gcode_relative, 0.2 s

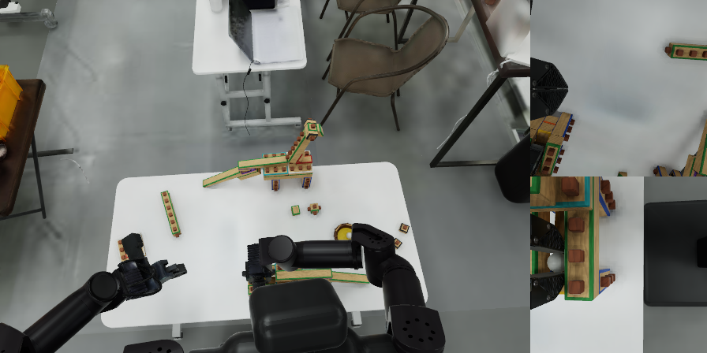R 283 55 118, 0 0 -100, 1 100 0, 23. L 308 297 232, 27 -36 -89, 31 -84 44, 0. Camera 7 38 1464, 45 -2 -89, -7 -100 -1

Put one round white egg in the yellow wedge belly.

T1 G91 G1 X0.0 Y0.0 Z-1.4 A0.0 B0.0 C0.0 S17.4
